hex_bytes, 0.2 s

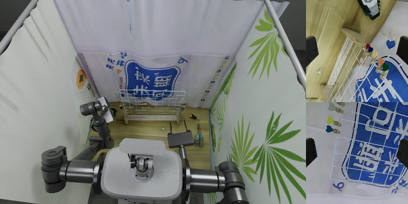R 205 1201 581, -7 6 100, -97 22 -8, 94. L -267 1164 635, 2 93 37, -42 -33 85, 94. Camera 1514, 2 85 53, 100 -2 0

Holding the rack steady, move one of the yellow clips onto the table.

8F16F098770B8A18720008078087FB7F3804800006
